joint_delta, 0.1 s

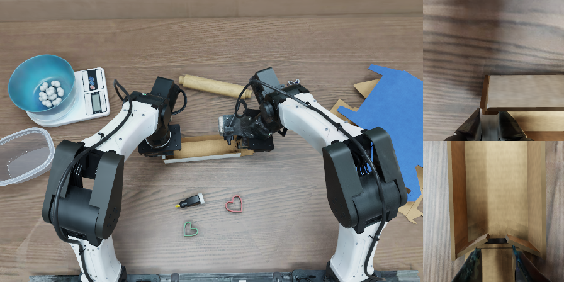R joints 22 117 77 -43 -23 -71, 348 -54 39, -5 40 -92, 100 6 -2, 21. L joints -16 114 73 -51 0 -21, 333 150 25, -2 1 -100, 7 -100 -1, 8. Camera 26 22 900, 36 0 -93, -2 -100 -1

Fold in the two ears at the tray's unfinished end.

R488465531432501507499 L499505506493503504492
